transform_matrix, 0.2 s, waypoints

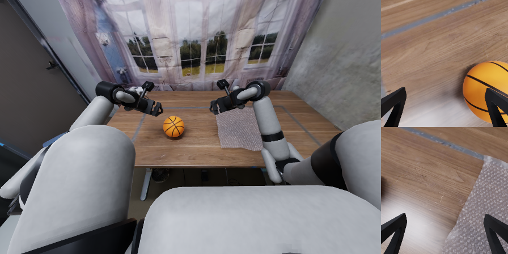R 562 -94 168, 63 29 -72, 42 -91 1, 89. L 559 245 162, 62 -30 -73, -43 -90 1, 89. Base. Camera 66 60 523, 70 -1 -71, -1 -100 0
right matrix: 0.654 0.420 0.629 0.562 0.307 -0.907 0.287 -0.094 0.692 0.006 -0.722 0.168; gripper: 0.089
left matrix: 0.661 -0.428 0.616 0.559 -0.306 -0.903 -0.300 0.245 0.685 0.010 -0.729 0.162; gripper: 0.089
base: 0.000 0.000 0.000

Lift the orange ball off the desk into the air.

right matrix: 0.601 0.524 0.603 0.558 0.364 -0.852 0.376 -0.065 0.711 -0.006 -0.703 0.159
left matrix: 0.624 -0.496 0.604 0.554 -0.340 -0.868 -0.361 0.247 0.704 0.019 -0.710 0.156
base: 0.000 0.000 -0.001
